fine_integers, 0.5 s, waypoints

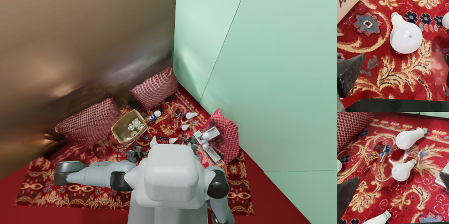R 353 -155 215, 82 1 -58, -17 -96 -25, 101. L 219 224 153, 56 -34 -75, -24 -94 24, 100. Camera 22 9 1464, 40 2 -92, 4 -100 0
35275,-15451,21536,-26385,3962,-13684,10140,21948,22428,15282,26717,-2252,9004,10009

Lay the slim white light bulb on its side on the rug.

37741,-9475,16521,-25499,10286,-10108,10140,21965,22435,15287,26717,-2246,9019,10124
